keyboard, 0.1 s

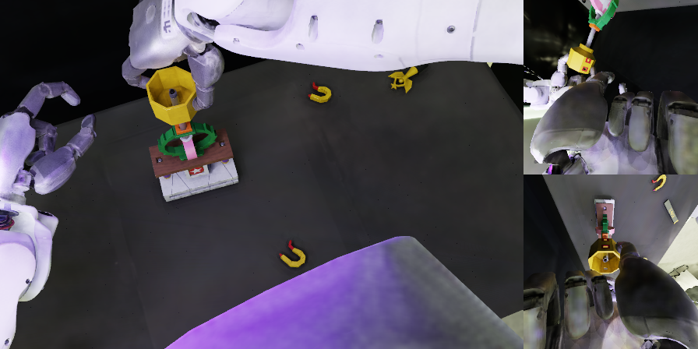R -107 515 330, -1 100 0, 89 1 -47, 57, tips -36 -62 204, -33 -130 202, -14 -76 99, 6 -79 90, 22 -88 79. L -235 538 311, 55 46 70, -65 -29 70, 21, tips -43 81 195, -40 109 194, -18 73 100, 1 74 93, 22 80 85. Camera 789, 0 93 38, 100 0 0

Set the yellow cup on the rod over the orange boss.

R> f3 x43 L> z3
